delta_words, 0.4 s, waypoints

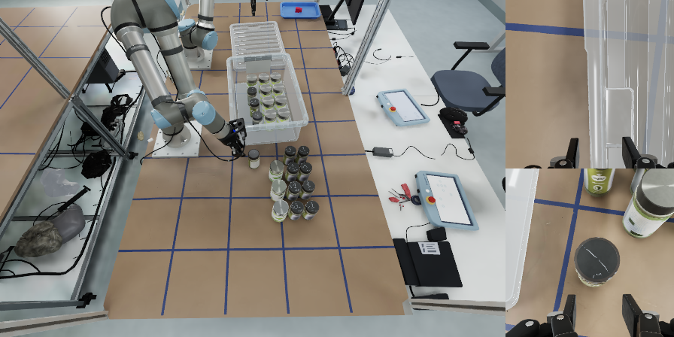R -63 852 583, 40 91 7, 16 0 -99, 46. L -10 900 1934, 0 100 -1, 10 -1 -99, 44. Camera 997, -1 87 50, 100 2 0

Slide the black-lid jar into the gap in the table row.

R right 2 down 57 tipaway 0 close 1 L right 0 open 1
